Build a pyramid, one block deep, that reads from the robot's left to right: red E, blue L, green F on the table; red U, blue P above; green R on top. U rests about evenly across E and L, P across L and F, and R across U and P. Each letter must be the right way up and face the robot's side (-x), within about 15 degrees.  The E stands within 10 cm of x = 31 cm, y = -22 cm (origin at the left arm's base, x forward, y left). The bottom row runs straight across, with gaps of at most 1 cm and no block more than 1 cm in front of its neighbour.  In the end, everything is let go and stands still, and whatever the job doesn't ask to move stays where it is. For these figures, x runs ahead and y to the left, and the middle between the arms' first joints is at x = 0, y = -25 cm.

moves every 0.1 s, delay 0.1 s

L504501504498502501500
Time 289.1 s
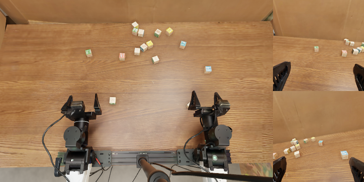C570 R578670313496502600599516504097 L450673313493504600599491508097

L508502508496504501500
L516505519491507503460
L525503526489511504460
L535502539486515506479
L541497549487518507500
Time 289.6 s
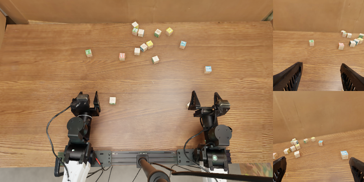C570 R578670313496502600599516504097 L457680320502520598600494499056

L548499559488521507500
L551501563489522507500
L553502564491522507500
L555499566494522506500
L555500567495522505500
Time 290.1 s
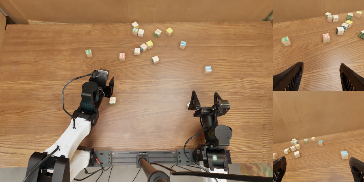C570 R578670313496502600599516504097 L476687345522544587597500475055

L555504566494522505500
L554506564495523504500
L555506565496523503500
L556507564497523503500
L557509564497523503500
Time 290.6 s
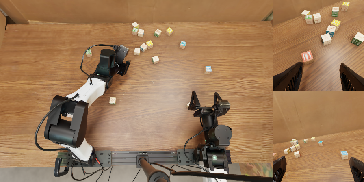C570 R578670313496502600599516504097 L495695371539558572588500452055

L556510562498523502500
L555511562499523501500
L547513551499521501500
L540513540500519500500
L527512523500514500500
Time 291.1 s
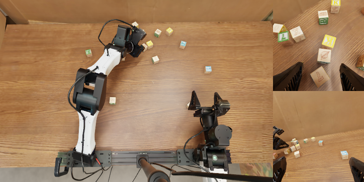C570 R578670313496502600599516504097 L513705393551566555574498433055

L517510512501510500500
L511504504501507499500
L509500503502505499500
L508498502502504498500
L508498502502504499500
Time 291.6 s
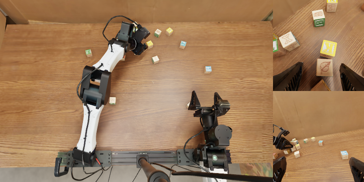C570 R578670313496502600599516504097 L515708396554567551570498429055

L507499502501504499500
L507498503501503499500
L506499501501503499500
L505501500
L503501500
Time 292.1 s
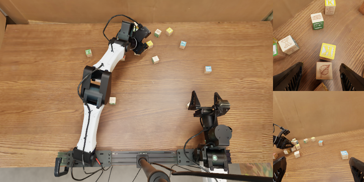C570 R578670313496502600599516504097 L517707396556566550568499427055

hold
hold
hold
hold
hold
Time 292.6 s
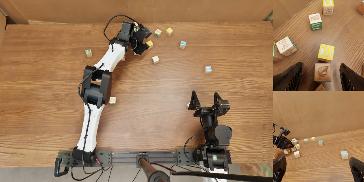C570 R578670313496502600599516504097 L517707396556566550567499426055

hold
L499508498498500501500
L499516497497500501500
L498522496497500502500
L498525496497500502500
L498518497498500502493
L498513498498500501493
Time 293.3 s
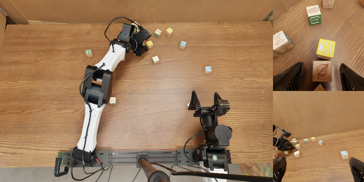C570 R578670313496502600599516504097 L517713395556568548567497426052

R497501503498499499500 L499508498499500501490
R494503507497498499500 L499506499499499501493
R487506517493496497460 L499504499500499501490
R480509524490493496460 L499504499500499501493
R472514534486491493477 L499504499500499501486
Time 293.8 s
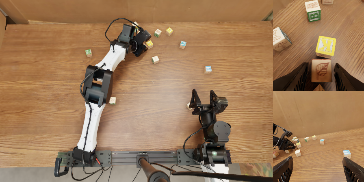C570 R575675318491511599598516507058 L517714395556568547567497426036

R468506542489490492500 L499505499500499501489
R461503553491489491500 L499498499500500500495
R458508559492489490500 L499490500501500500495
R456511563494489490500 L499472502504500499495
R455511565497490491500 L500454504507500498505
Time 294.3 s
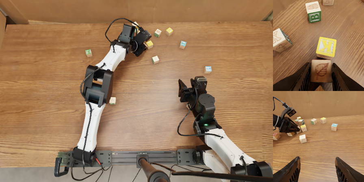C570 R560686338478535591598509520054 L517714396555568548567498426029

R454510567500490492500 L496446502509500498500
R453513567500489492500 L492438500510500497500
R453515566501489492500 L474441491508502498500
R451515565502488493500 L458451483506505499500
R455518555501488494500 L440463475504506499500
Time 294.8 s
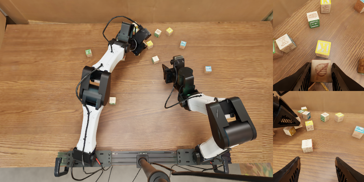C570 R543697365471543585595501531054 L513704392557566549565500424029

R459519547501489495500 L429471470503507499500
R471515530501491496500 L429475465502508498500
R479512517500493497500 L435474463503510498500
R486504508501495498500 L438477464505510497500
R488497506502496499500 L439480465507510497500
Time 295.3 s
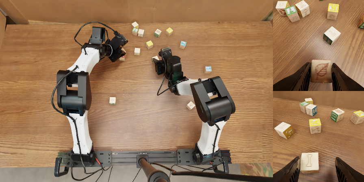C570 R536707376468548581593498538054 L482704378558570543563496422029

R488494506503496500500 L442494470507509498500
R488494506503496500500 L446506476507509499500
R488494506502496500500 L465514483505508500500
R488494506502496500500 L481520488503508500500
R491495504502497500500 L495521490500506499500
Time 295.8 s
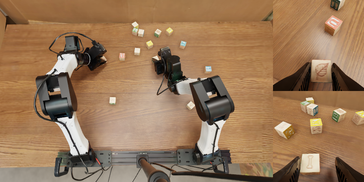C570 R534706377466547581592497540054 L460709371559569542559500419029

R494497502 L500520491498505498500
R498499501 L502509494499503497500
L502503496500502498500
L502503496
L501503496
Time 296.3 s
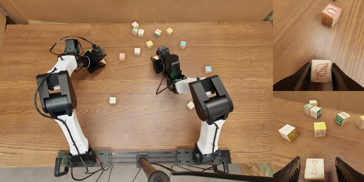C570 R533705377465547581591497541054 L461714369560569539556499417029

L501503496
L501503496
L501503496
L501503497
L500503498
L499502498
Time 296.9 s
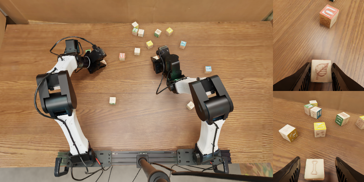C570 R533705377465547581591497541054 L462714369562568539554498416029

L499502499
L498502499
L498502499
L498502499
L498502499
L498502499
L499502499
L499502499
L499502499
L499502499
L498502499
L499502499
L499502499
L499502499
R499508498499500500500 L499502499499500500540
R497515497497499499500 L499502500499500500540
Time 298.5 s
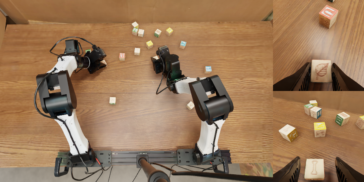C570 R533705377465547581591497541054 L461715368562569538555497416047

R497522496496499499500 L500497502501500500524
R497526496495499498500 L502487506504501499500
R497519496497499499494 L502477508506501500500
R497510497499499500494 L502468510508501500500
R497504498500499500490 L501450512513501501500
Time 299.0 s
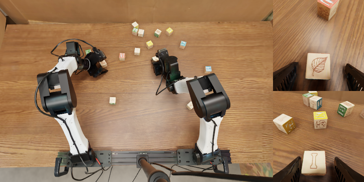C570 R533712377465551579591497542048 L461718366561570536555495417071

R496504498500499500493 L501432515517501502500
R496504498499499500490 L501433514516493502500
R497505498499499500493 L502445511512485501500
R497504498500499500486 L503464505505469499500
R498503499500499500489 L503477501499456496500
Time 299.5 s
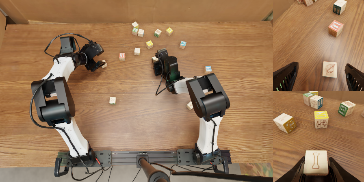C570 R533712376465551579591497542031 L459701372553564556565513425071

R498494500501499500493 L504482498498446493500
R498486501503499501494 L499483500500439491500
R497469504506499502494 L493489501504435490500
R497453506509500503504 L488493502508433490500
R497448506509497499500 L483500499512433490500
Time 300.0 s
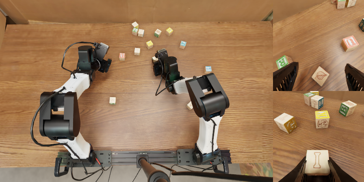C570 R532711377465550579591497542030 L464701372511561579597510479071

R498448505507495495500 L480502498517433491500
R500462501501488482500 L477509495519438492500
R502472497496483472500 L477517489519444493500
R504474496495477465500 L478514489515459495500
R505472498497473462500 L483508492512472497500
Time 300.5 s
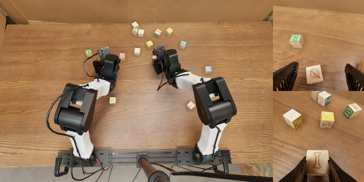C570 R532707373468570564580484558030 L461707372462547579590501543071

R505473499498471461500 L488500496509483498500
R506477499497469460500 L493497498506490498500
R506485498495469459500 L499495499505494499500
R509497497492469458500 L501495500504496499500
R513506494490469456500 L502496500504497499500
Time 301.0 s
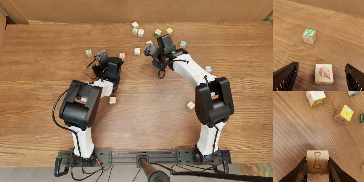C570 R532701369488592538538469587030 L457707371452544576584498554071

R515506495489469456500 L503496501503498499500
R515503496489470457500 L502497500
R515502498488470457500
R515504499489472461500
R515507501489475464500
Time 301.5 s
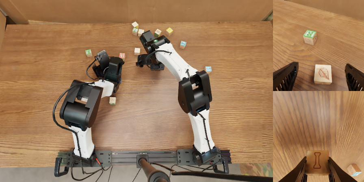C570 R533706364531594517483488598030 L457706370451542576583495556071

R514511503492482473500
R512515505495488480500
R511513504497493487500
R509511503498496491500
R507504502499498494500
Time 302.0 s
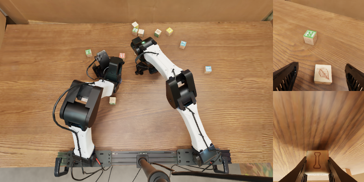C570 R534713364545588514470500595030 L457706370451542576583495556071

R506500501500498496500
R505497501500498497500
R505497501500498497500
R505497500500499497500
R505497500500499497500
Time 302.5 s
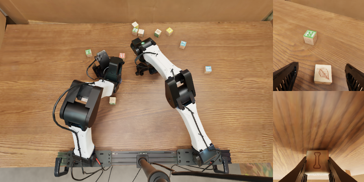C570 R535713364547587514469501595030 L457706370451542576583495556071

R504498500
R504498500
R503499500
R502499499
hold
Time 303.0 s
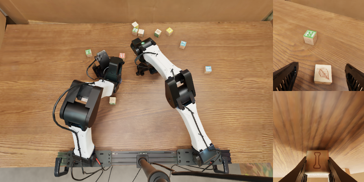C570 R536713364548586515468502595030 L457706370451542576583495556071

hold
hold
R500500500500500500540 L501510502498501499492
R500499500500500500540 L502520502496502499492
R500499500500500500524 L502528502495503498500
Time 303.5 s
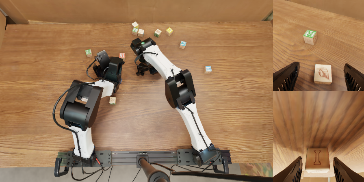C570 R536713364549586515468502595069 L458709370451543576583496556064

L502529502495503498500
R499491503502500501500 L502517504498502498495
R498483504504500502500 L502508504499501498495
R496466507508500505500 L501501505501501499493
R494448510512500507500 L501499505501500499495
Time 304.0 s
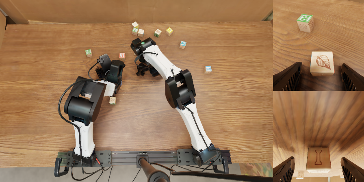C570 R536713364549586514468502595072 L459716370454548575585499553057

R495443509514506511500 L500500504501500499492
R496447506515512514500 L500500504501500499494
R499463500513526519500 L499501502500500499493
R501477495510538523500 L499501502500500500495
R503486492507548526500 L498500501501500500493
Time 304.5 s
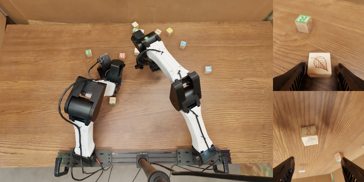C570 R535698365540589519484486598072 L460716370455548575585498553045

R503487494508554527500 L498501501500499500495
R499489495507557527500 L498501499500499500493
R497490493504558526500 L498501499500499500495
R495489495503559526500 L498502499499500500486
R494492496500560525500 L498502499499500500488
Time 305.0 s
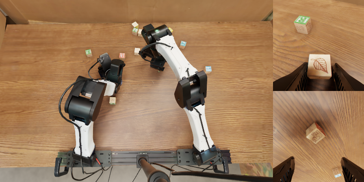C570 R539696362523597504551485585072 L459716371455547576585497553030

R494494495497560523500 L499494500501500500494
R493494497495560522500 L501486502503500499495
R492498498492560521500 L502470505507500498495
R492500498490560521500 L503453508511500497505
R492501499488560520500 L506450505509498490500
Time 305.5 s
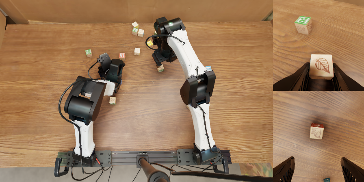C570 R541693360498600492595504531072 L459714372455546576585495553030

R492500498485559519500 L510454500505496485500
R492499498482559518500 L523466490500493471500
R491498499481559518500 L536472482497489459500
R492498500479558518500 L547474477495484451500
R492497500477558518500 L557474478495481446500
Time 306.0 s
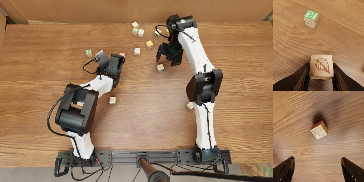C570 R541694358472595486589520460072 L464708362462570561575485564030

R493491502478557517500 L561479478492478445500
R493486503478556517500 L562484475487477446500
R493483502480549515500 L563489474483476447500
R493483502482542514500 L565492472481476449500
R494497502486528509491 L565496470477476450500
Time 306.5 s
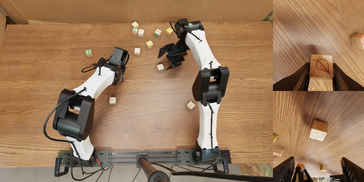C570 R539697359451586489545515412072 L483707350498594535536468588030

R495512501489517505491 L564501467473476452500
R496516501493509502495 L558506468471479456500
R498522500494506501500 L551509469470481460500
R499520498494504501500 L537513475475486471500
R500517496494503501500 L524517480480490480500
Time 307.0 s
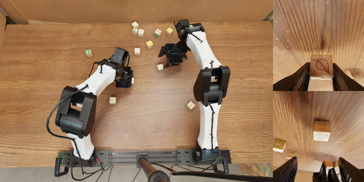C570 R538700361448585492533511406063 L502710340539592509501490599030

R500512496495503501500 L512518485486494489500
R500509496495503501500 L506518486490497494500
R501509496496502501500 L504511489493498497500
R500507497497502501500 L502507491495499498500
R499505498498501501500 L502504492496499498500
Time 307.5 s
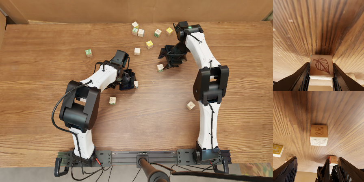C570 R538702360448585490531508405063 L505715338545589502495500600030

R498502499 L502503492497500498500
L502503492497500498500
L502503492497500498500
L501503493497500499500
L501502495
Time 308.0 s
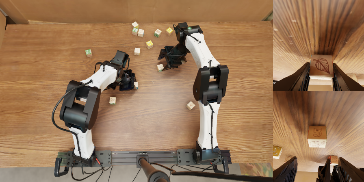C570 R537703359447584489531507405063 L505715337546589501495502600030

L501501497
L500501497
L500501498
hold
hold
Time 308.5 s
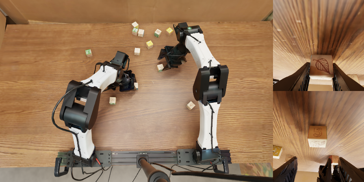C570 R537703360447584489531507405063 L505715337547588500495503600030

hold
L500500499500500500540
L500500500500500500540
L500500500500500500523
L500499500
L501490503503500499500
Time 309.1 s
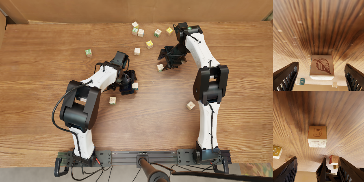C570 R537703359447584489531507405063 L505715336547588500495503600071

L502482505505500498500
L503465508510500497500
L504447511515500495500
L496445503514500493492
L488455493509501491492
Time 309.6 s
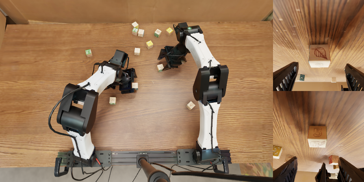C570 R537703359447584489531507405063 L505704337551586508495494600066

L470472472503502487500
L456480457500504484500
L455482451502505481500
L462482456507506478500
L475492471508507484500
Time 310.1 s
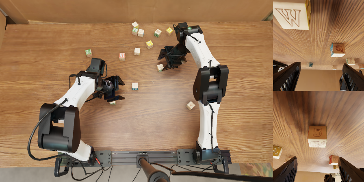C570 R537703359447584489531507405063 L488702321564577504490503599064

L484501484508507491500
L491506496508507499500
L492512500505506504500
L494510501503504504500
L495506501503503503500
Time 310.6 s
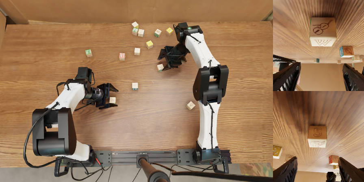C570 R537703359447584489531507405063 L483704316568573502495502600064

L496502502504502502500
L496501502503501502500
L496501502503501502500
L496501503503501502500
L497500503503501502500
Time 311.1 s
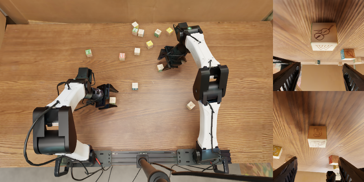C570 R537703359447584489531507405063 L483705316567574502496501600064

L498500502
L499499502
L499499502
hold
hold
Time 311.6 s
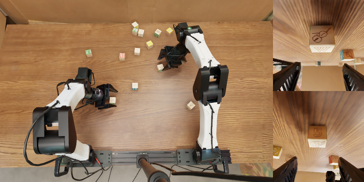C570 R537703359447584489531507405063 L482705316566575503497499600064

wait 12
R501505501 L498504501500500502500
R501511502499500499500 L496509501499500504500
R501521501497499498500 L491519500497501508500
R502530502497498497500 L488528499495501511500
R502526503498498497500 L488529498495501511500
R501517505501498497500 L489525498495502510500
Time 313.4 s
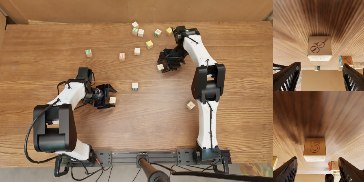C570 R538712359449585484531501405063 L479711317560580502497500600064

R501504506503498498493 L493517497496502507492
R500498506503498499493 L496513498497502504492
R500497505503499500489 L499508499498501502490
R499497506504499500492 L500507499498501501493
R499497505503499500489 L500507499498501501489
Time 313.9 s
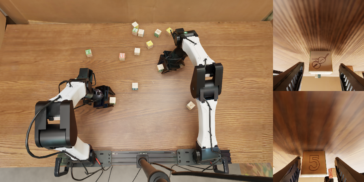C570 R538714360450585485531501405049 L478714317556583501498501600050

R500497502502499500493 L500507498498501501492
R500497503502499500489 L500505499498501501490
R500497503502499500492 L501503500499501501493
R500497503502499500485 L501501501500501500485
R499497503502499500489 L500500501500500500488
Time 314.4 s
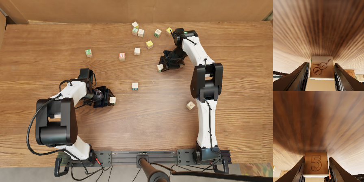C570 R538714360450585485532502405031 L477716316555583499498503600031

R499490504503500500493 L500492504504500500494
R499482506505500500494 L500485507507500500495
R498466508508500501494 L500472511513500501495
R497450511513500502504 L500459515518501501505
R497446510519494504500 L506464510524508506500
